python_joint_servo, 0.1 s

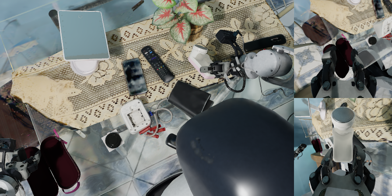R joints -69 6 66 -126 47 27 24, 403 -272 219, 54 41 -74, -16 -81 -56, 59. L joints 122 8 -102 -96 -3 -25 -17, 443 397 173, 55 -46 -70, -48 -86 19, 41. Camera 116 134 1200, 29 -16 -94, -49 -87 0
right.servo_j([-1.204, 0.111, 1.151, -2.191, 0.815, 0.473, 0.415])
right.gripper.move(0.059)
left.servo_j([2.125, 0.132, -1.775, -1.676, -0.061, -0.434, -0.302])
left.gripper.move(0.041)

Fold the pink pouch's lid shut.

right.servo_j([-1.252, 0.293, 1.130, -2.140, 0.643, 0.324, 0.463])
right.gripper.move(0.018)
left.servo_j([2.644, 0.186, -2.172, -1.377, -0.430, -0.590, -0.499])
left.gripper.move(0.053)
